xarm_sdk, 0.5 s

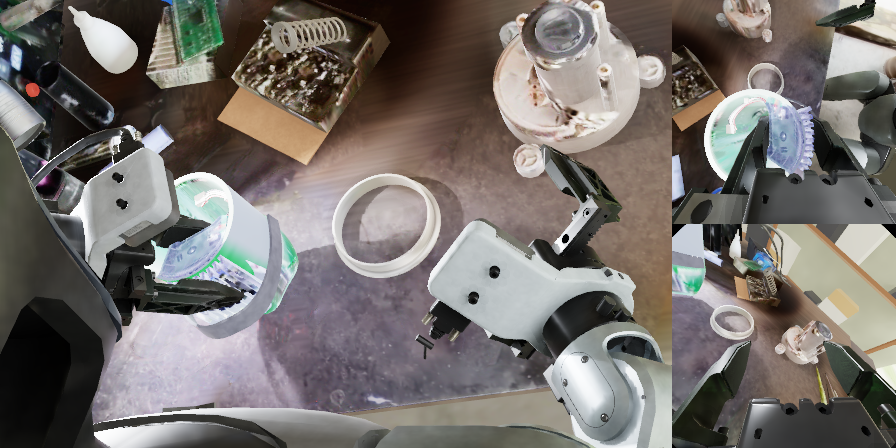R 220 -117 123, 86 38 -34, 51 -72 47, 82. L 205 90 123, 8 -64 -77, -96 -26 11, 41. Camera -27 -202 705, 38 31 -87, 0 -94 -34
right.set_servo_cartesian([220.2, -117.4, 122.7, 125.6, -54.4, 83.6])
right.set_gripper_position(850)
left.set_servo_cartesian([204.7, 90.2, 123.4, 171.6, -39.1, -69.6])
left.set_gripper_position(427)

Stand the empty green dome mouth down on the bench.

right.set_servo_cartesian([196.6, -55.1, 118.2, 86.8, -58.5, 128.3])
left.set_servo_cartesian([216.0, 53.4, 140.1, 152.6, -50.1, -48.2])
left.set_gripper_position(0)
